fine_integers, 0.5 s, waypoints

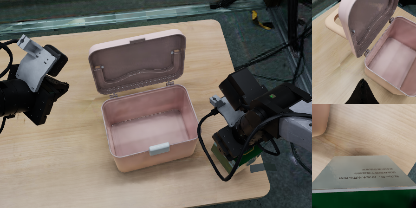R 322 -173 92, 15 6 -99, 39 -92 1, 67. L 413 183 272, 48 -58 -65, -76 -65 1, 0. Camera 56 51 802, 49 -7 -87, -14 -99 0
32183,-17251,9206,-30432,-6202,-2458,6690,41281,18317,27194,23347,-10735,10613,0

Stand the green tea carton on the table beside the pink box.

32762,-17447,4173,-31047,-5672,-2361,6296,41284,18316,27188,23355,-10735,10635,0
